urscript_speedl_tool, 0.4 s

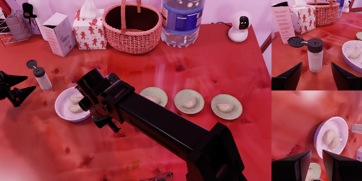R -158 636 403, -42 82 37, -62 -57 55, 23. L -389 639 528, 69 35 63, 68 -1 -73, 59. Camera 708, -3 79 61, 100 3 0

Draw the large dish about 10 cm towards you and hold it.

speedl(in_tool([0.001, -0.001, 0.000, 0.00, 0.00, 0.00]), a=5) # right
rq_move(190) # right
speedl(in_tool([0.000, 0.000, 0.000, 0.00, 0.00, 0.00]), a=5) # left
rq_move(86) # left
